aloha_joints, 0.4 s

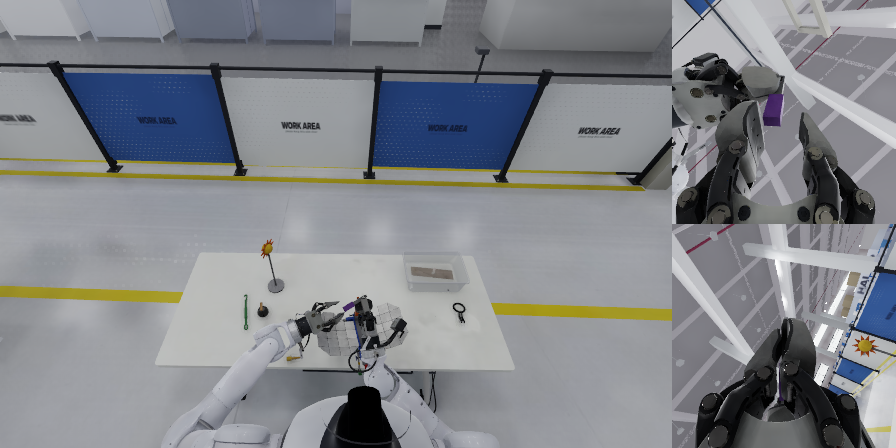R joints -73 -71 42 -113 0 -12 -39, 447 -37 407, 84 18 51, 49 12 -86, 8. L joints 67 -46 -64 -117 -106 23 -8, 424 43 395, 46 -88 11, 73 45 51, 34. Camera -101 44 1323, 70 2 -71, 3 -100 0
[1.171, -0.803, -1.110, -2.040, -1.846, 0.403, -0.142, 0.29, -1.274, -1.244, 0.739, -1.966, 0.002, -0.202, -0.681, 0.07]

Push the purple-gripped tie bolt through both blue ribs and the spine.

[1.150, -0.838, -1.084, -2.042, -1.832, 0.398, -0.128, 0.00, -1.274, -1.242, 0.725, -1.969, 0.011, -0.199, -0.658, 0.00]
